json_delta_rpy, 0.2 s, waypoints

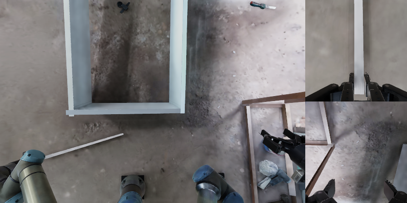R 374 -310 415, 47 0 -88, -1 100 -1, 87. L 186 778 37, 2 -9 -100, -96 -27 0, 20. Camera 444 188 993, 8 -6 -100, 0 -100 6

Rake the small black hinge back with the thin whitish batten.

{"left": {"position": {"x": 27.4, "y": -55.7, "z": 120.4}, "rotation": {"roll": -5.5, "pitch": -2.7, "yaw": 1.6}, "grip": 0.00}}
